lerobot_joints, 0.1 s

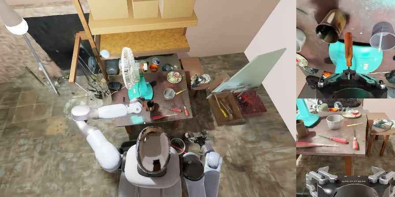R joints -113 77 72 135 20 -32 -38, 295 -334 115, 79 21 -58, 24 -97 -3, 103. L joints -29 -45 75 -113 50 11 63, 574 110 164, 71 -4 -70, -16 96 -22, 3. Camera -110 8 1353, 49 3 -87, 5 -100 -1
{"right_j1.pos": -113.0, "right_j2.pos": 77.2, "right_j3.pos": 71.7, "right_j4.pos": 134.8, "right_j5.pos": 20.2, "right_j6.pos": -31.7, "right_j7.pos": -37.8, "right_grip.pos": 100, "left_j1.pos": -29.4, "left_j2.pos": -45.3, "left_j3.pos": 74.6, "left_j4.pos": -113.4, "left_j5.pos": 49.7, "left_j6.pos": 11.5, "left_j7.pos": 63.0, "left_grip.pos": 3}

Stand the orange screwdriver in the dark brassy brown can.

{"right_j1.pos": -113.0, "right_j2.pos": 77.2, "right_j3.pos": 71.7, "right_j4.pos": 134.8, "right_j5.pos": 20.2, "right_j6.pos": -31.7, "right_j7.pos": -37.8, "right_grip.pos": 100, "left_j1.pos": -26.7, "left_j2.pos": -48.6, "left_j3.pos": 75.0, "left_j4.pos": -112.6, "left_j5.pos": 60.9, "left_j6.pos": 16.1, "left_j7.pos": 58.8, "left_grip.pos": 0}
